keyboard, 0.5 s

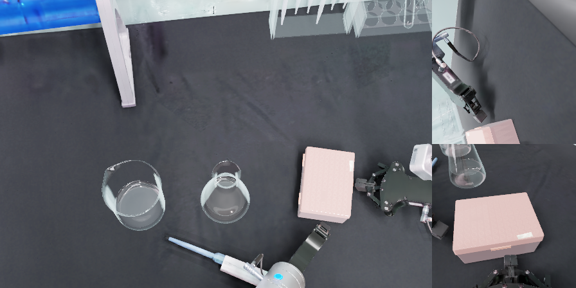R 253 975 299, -82 50 28, 32 -1 95, 0. L 178 966 219, 52 55 66, -36 84 -41, 0. Camera 1005, 0 93 36, 100 0 0

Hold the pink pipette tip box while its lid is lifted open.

R> a11 e1 L> d3 f4 w6
